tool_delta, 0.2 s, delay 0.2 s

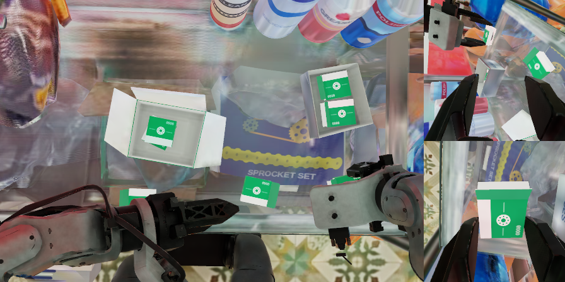R 223 628 -56, -7 100 -1, -16 0 99, 37. L 39 575 -82, 90 43 6, -39 86 -32, 43. Camera 699, 5 100 1, 100 -5 0

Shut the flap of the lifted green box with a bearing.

R568510480503522491489 L499500498499501503499
